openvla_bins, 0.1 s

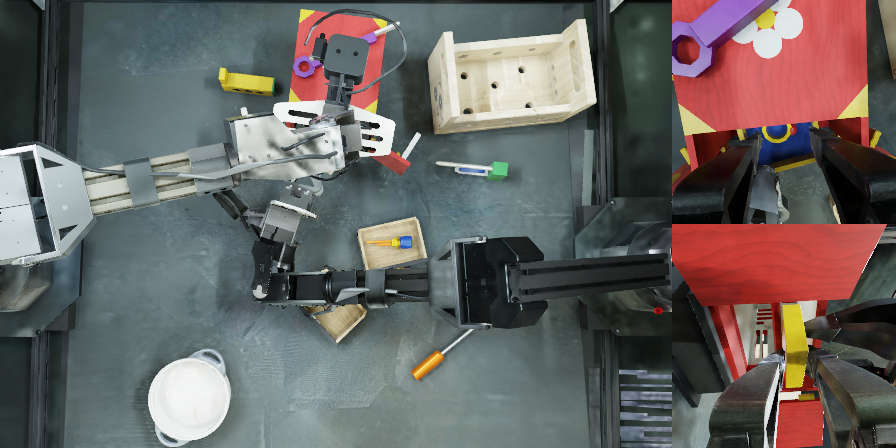R -26 -108 854, 29 -96 4, 1 -4 -100, 14. L -3 -135 838, 5 -29 96, 99 15 0, 36. Camera 952, 2 -7 -100

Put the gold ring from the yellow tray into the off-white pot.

128 128 128 128 128 128 0 128 128 128 128 128 128 152
